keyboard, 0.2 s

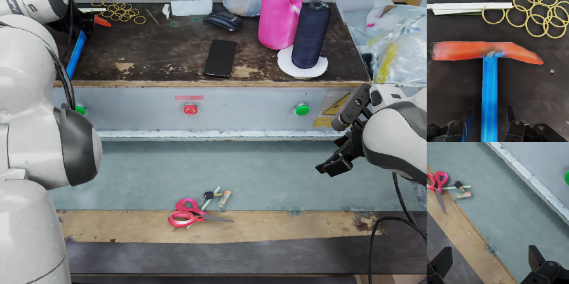R 267 641 432, -36 89 28, 62 0 78, 88. L -393 592 835, 1 91 40, 100 -1 0, 42. Camera 933, 0 80 59, 100 0 0

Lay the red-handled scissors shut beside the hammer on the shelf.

L> d12 r12 s25 k1 e3 j1 x1
